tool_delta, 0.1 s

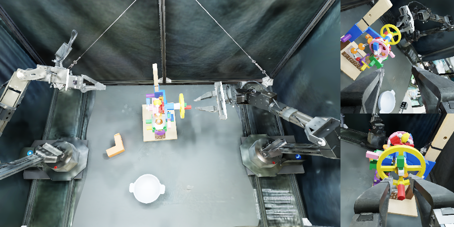R 124 779 410, -99 14 -8, -12 -28 95, 23. L -225 623 393, 90 41 12, 41 -74 -54, 42. Camera 1043, 1 90 43, 100 -2 0

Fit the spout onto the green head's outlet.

R506498498497504503506 L489493503503496502501
